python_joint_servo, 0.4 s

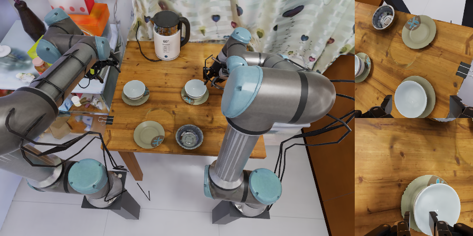R joints 85 -77 111 -122 -73 -5, 527 -138 117, 0 29 -96, 0 96 29, 33. L joints 88 -93 112 -107 -114 -25, 443 314 229, -5 -41 -91, -42 84 -35, 87. Camera -198 -11 981, 51 2 -86, 5 -100 1
right.servo_j([1.486, -1.349, 1.939, -2.134, -1.276, -0.084])
right.gripper.move(0.033)
left.servo_j([1.533, -1.619, 1.946, -1.864, -1.993, -0.443])
left.gripper.move(0.087)

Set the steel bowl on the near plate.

right.servo_j([1.441, -1.454, 2.047, -2.107, -1.248, -0.140])
left.gripper.move(0.088)
